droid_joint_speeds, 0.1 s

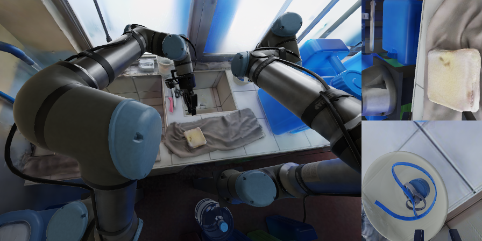R joints -89 -93 -114 -46 76 131, 544 -494 502, 26 -24 -93, -69 63 -36, 23. L joints -116 -125 -75 -115 62 -115, 355 -151 447, -76 -12 -64, 63 11 -77, 43. Camera 73 -2 1049, 37 -14 -92, -16 -98 8

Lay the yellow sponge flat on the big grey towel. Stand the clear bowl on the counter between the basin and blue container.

done
